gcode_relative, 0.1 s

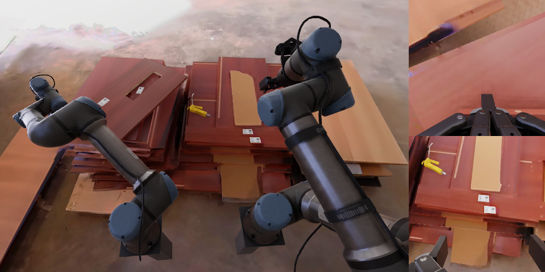R 376 -305 642, 46 0 -89, 2 -100 1, 88. L 717 812 181, 13 17 -98, 80 -59 0, 0. Camera -198 -14 1201, 57 -2 -82, -6 -100 -2

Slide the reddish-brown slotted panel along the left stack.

T2 G91 G1 X-1.6 Y-1.4 Z-0.1 A-0.1 B0.3 C0.2 S0.3
